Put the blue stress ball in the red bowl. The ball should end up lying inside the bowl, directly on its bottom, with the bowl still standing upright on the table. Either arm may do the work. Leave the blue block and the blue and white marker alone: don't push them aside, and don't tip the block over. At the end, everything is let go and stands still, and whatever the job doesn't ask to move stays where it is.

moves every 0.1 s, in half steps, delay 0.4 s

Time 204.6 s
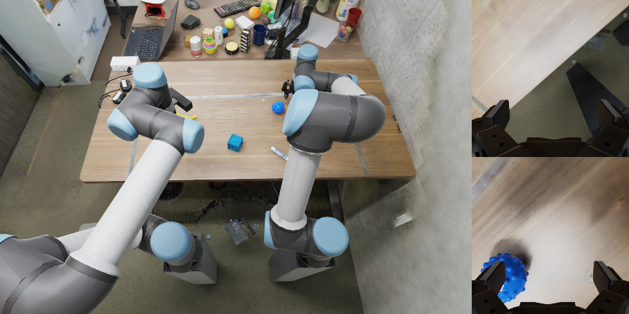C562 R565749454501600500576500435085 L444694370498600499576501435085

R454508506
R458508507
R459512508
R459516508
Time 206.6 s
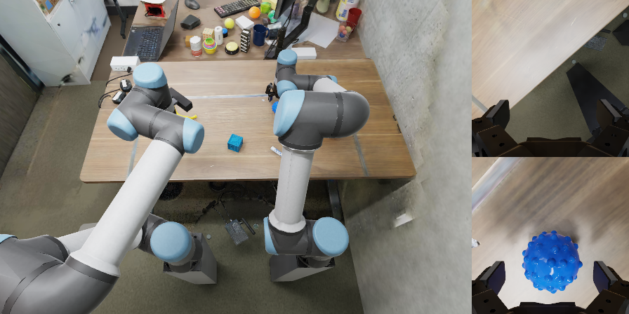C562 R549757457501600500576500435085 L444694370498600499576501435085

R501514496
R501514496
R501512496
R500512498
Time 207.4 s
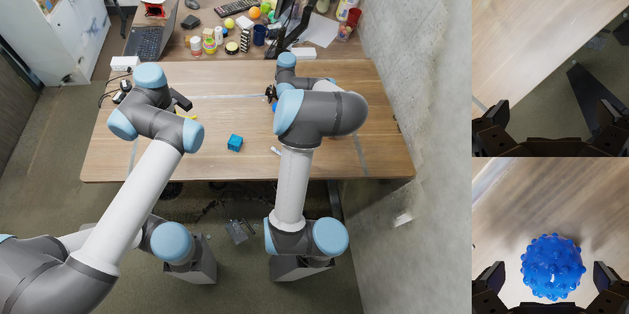C562 R549760457501600500576500435085 L444695370498600499576501435085

R501512496
R501512496
R501512496
R500510498
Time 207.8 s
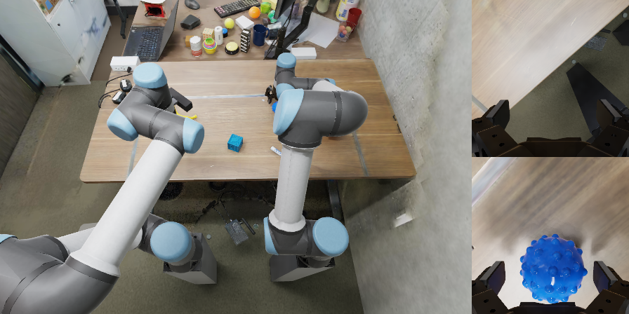C562 R549761458501600500576500435085 L444695370498600499576501435085

R500508498
R500508498
R500506498
R500504498
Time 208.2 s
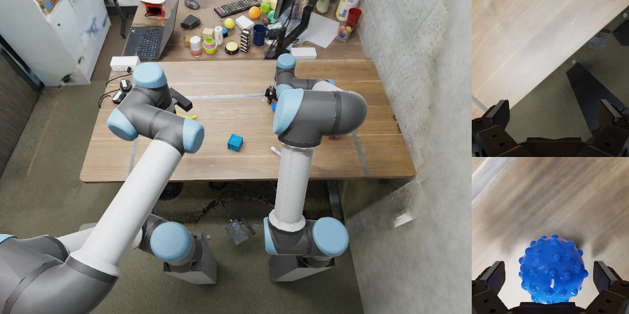C562 R549762457501600500576500435085 L444695370498600499576501435085

R501504496
hold
hold
hold
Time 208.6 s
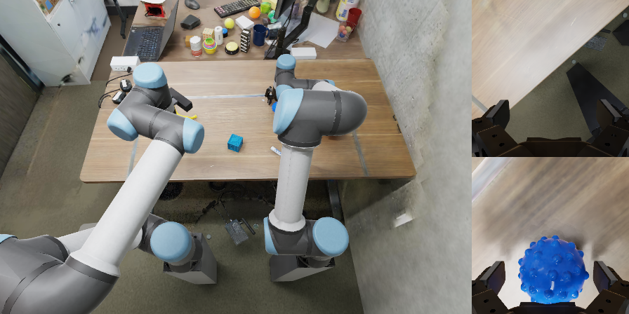C562 R549763457501600500576500435085 L444695370498600499576501435085

hold
hold
hold
R500498502500500502460
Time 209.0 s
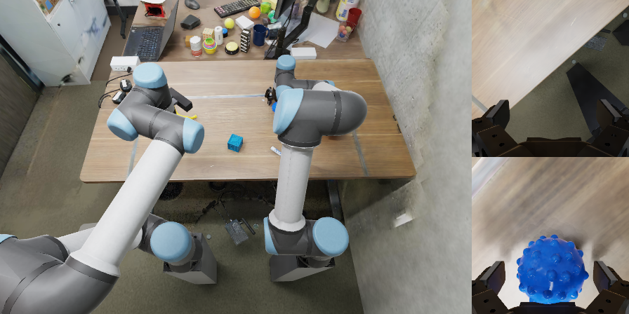C562 R549763457501600500576499435085 L444695370498600499576501435085

R500498502500500502460
R500498502500500502460
hold
R502498502500500500460
R502498502500500500460
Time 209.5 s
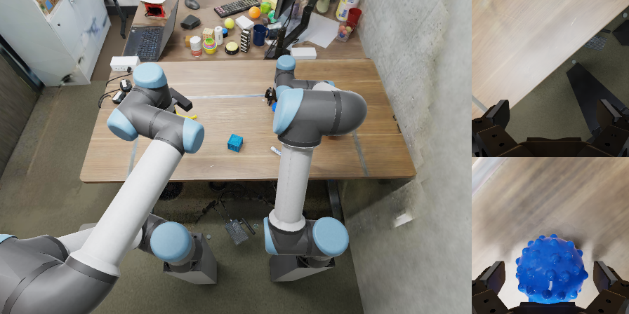C562 R549763457500600500576500435085 L444695370498600499576501435085

R502498502500500500460
R502498500500500500460
R502500500500500500460
R500500500500500500460
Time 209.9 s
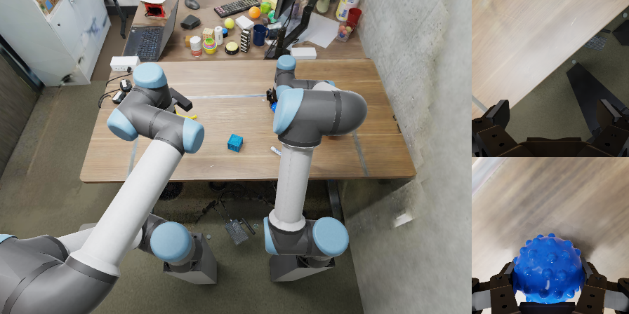C562 R548763457500600500576500435051 L444695370498600499576501435085

hold
hold
hold
hold
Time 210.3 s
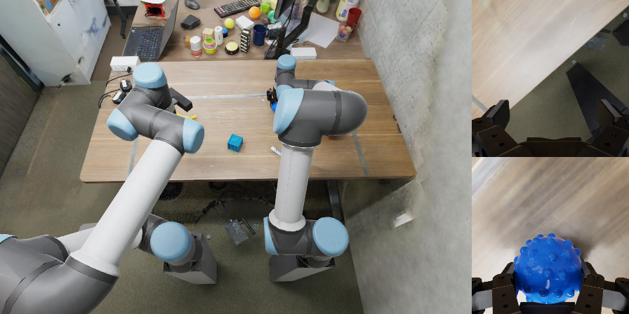C562 R549763457500600500576500435049 L444695370498600499576501435085

R500472500
R500444500
R509404496
R518372494
R536366487
R549370482
R549392480
R547414482
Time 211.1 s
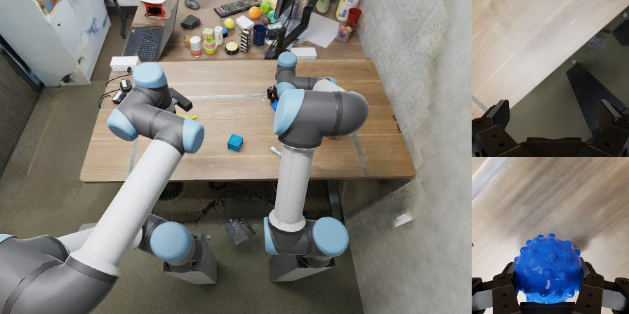C562 R549758457500600499576500435049 L444695370498600499576501435085

R534440487
R522462493
R513476497
R507484497
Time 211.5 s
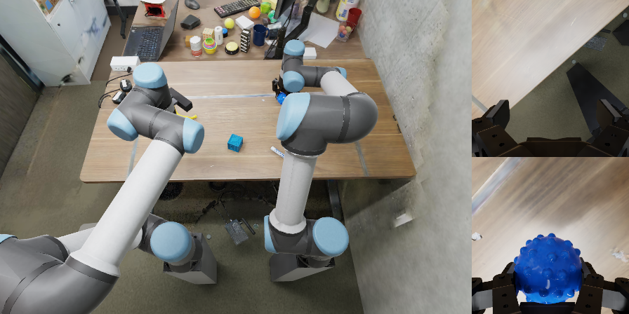C562 R554744455500600499576500435049 L444695370498600499576501435085

R504488499
R502490500
R502494500
R502496500
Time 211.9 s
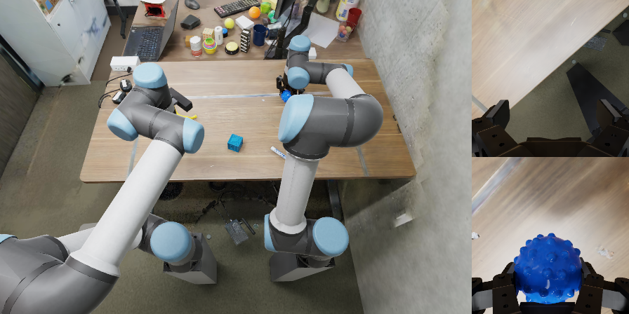C562 R557739454500600499576500435049 L444695370498600499576501435085

hold
hold
hold
R534506493
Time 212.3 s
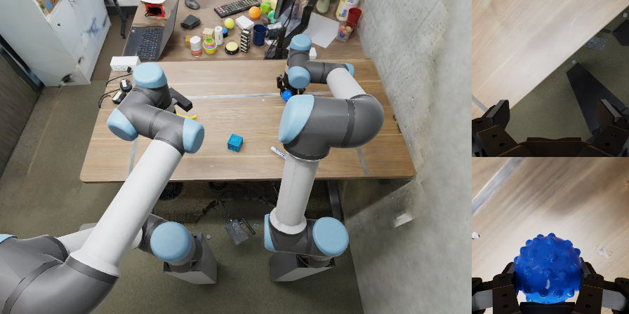C562 R557738454500600499576500435049 L444695370498600499576501435085

R620514473
R725526436
R708526439
R763534401
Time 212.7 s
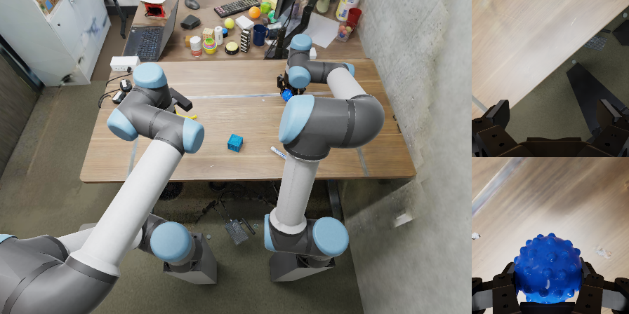C562 R558737454500600500576500435049 L444695370498600499576501435085

R696528418
R711530396
R679528402
R633522423
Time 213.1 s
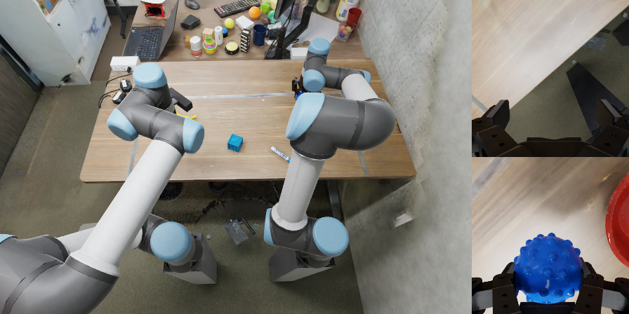C562 R581739448500600500576500435049 L444695370498600499576501435085

R586516445
R546510467
R520506482
R508506491
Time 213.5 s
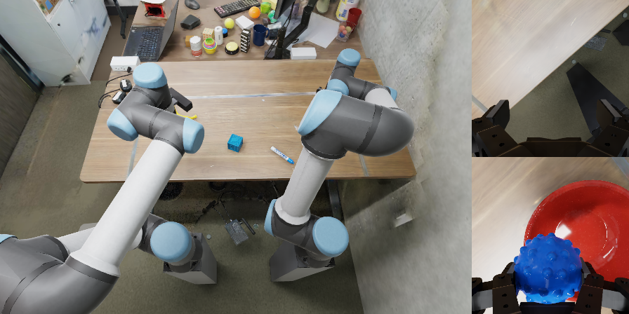C562 R602742438500600500576500435049 L444695370498600499576501435085

R503504495
R500504498
hold
hold
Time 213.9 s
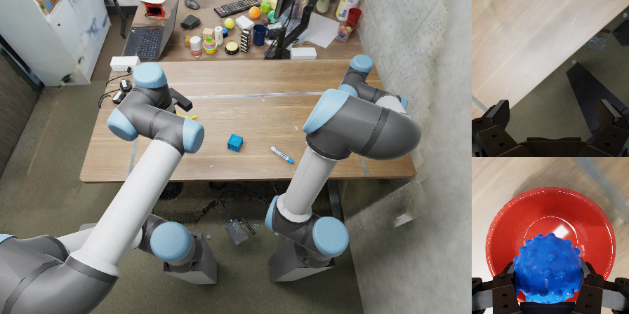C562 R610743433500600500576500435049 L444695370498600499576501435085

hold
R496512499
R496524499
R494536499
R492544498
R492546498
R492540498
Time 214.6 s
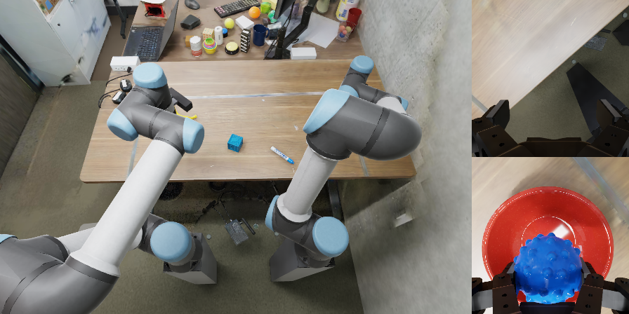C562 R611744433500600500576500435049 L444695370498600499576501435085

R492538498
R494536499
R494534499
R496532499
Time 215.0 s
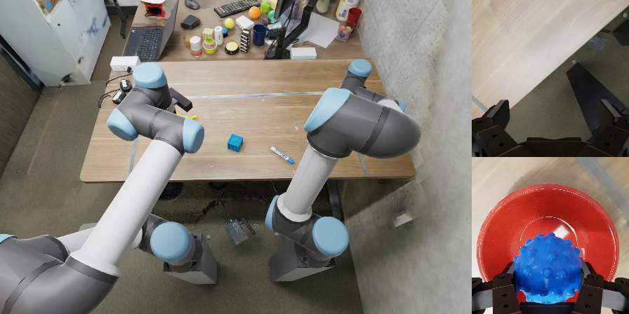C562 R610748432500600500576500435049 L444695370498600499576501435085

R496530499
R496528501
R496526501
R496526501
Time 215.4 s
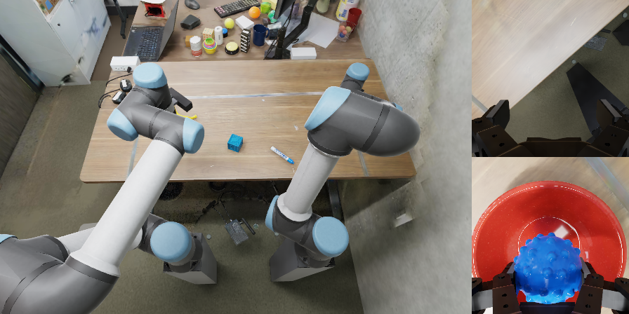C562 R610752432500600500576500435049 L444695370498600499576501435085

R496524499
R496522499
R496518499
R496516499
